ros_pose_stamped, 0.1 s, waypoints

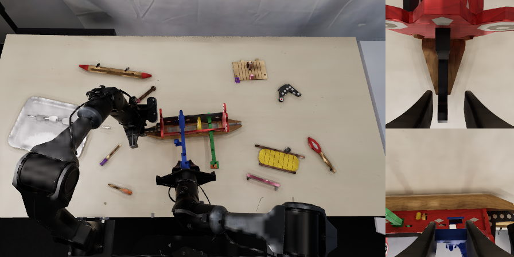R 193 9 103, 70 6 -71, -8 100 0, 26. L 319 146 73, -2 -25 -97, -100 -9 4, 26. Camera 7 2 933, 34 -2 -94, 0 -100 2
right_pose: {position: {x: 0.1930, y: 0.0085, z: 0.1026}, orientation: {x: -0.035, y: 0.925, z: 0.016, w: 0.378}}
right_gripper: {position: 0.0257}
left_pose: {position: {x: 0.3192, y: 0.1463, z: 0.0729}, orientation: {x: 0.734, y: -0.667, z: 0.080, w: 0.100}}
left_gripper: {position: 0.0263}

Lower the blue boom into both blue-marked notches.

right_pose: {position: {x: 0.1932, y: 0.0113, z: 0.0954}, orientation: {x: -0.038, y: 0.925, z: 0.018, w: 0.378}}
right_gripper: {position: 0.0000}
left_pose: {position: {x: 0.3234, y: 0.1402, z: 0.0669}, orientation: {x: 0.739, y: -0.662, z: 0.085, w: 0.095}}
left_gripper: {position: 0.0253}
